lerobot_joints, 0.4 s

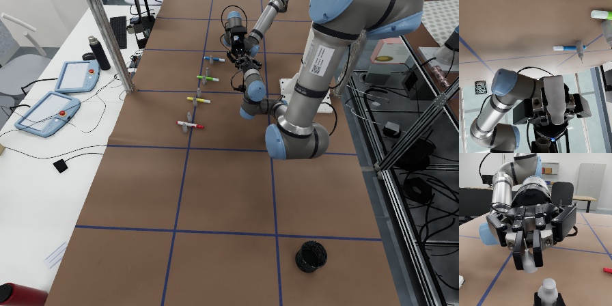R joints 31 -58 69 18 125 8, 363 -38 157, -14 92 -36, 99 16 2, 20. L joints -20 -122 -76 -200 -96 -185, 338 -30 216, 15 -98 -13, 98 13 17, 15. Camera 383 1114 1006, 2 -57 -82, -100 -3 0
{"right_j1.pos": 30.7, "right_j2.pos": -57.8, "right_j3.pos": 68.8, "right_j4.pos": 17.8, "right_j5.pos": 124.6, "right_j6.pos": 7.9, "right_grip.pos": 22, "left_j1.pos": -19.7, "left_j2.pos": -122.2, "left_j3.pos": -76.3, "left_j4.pos": -199.5, "left_j5.pos": -95.9, "left_j6.pos": -185.0, "left_grip.pos": 17}

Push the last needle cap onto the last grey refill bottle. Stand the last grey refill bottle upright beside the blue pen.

{"right_j1.pos": 31.0, "right_j2.pos": -56.2, "right_j3.pos": 65.9, "right_j4.pos": 22.1, "right_j5.pos": 125.3, "right_j6.pos": 10.8, "right_grip.pos": 0, "left_j1.pos": -19.7, "left_j2.pos": -122.4, "left_j3.pos": -76.1, "left_j4.pos": -199.6, "left_j5.pos": -96.1, "left_j6.pos": -185.0, "left_grip.pos": 0}
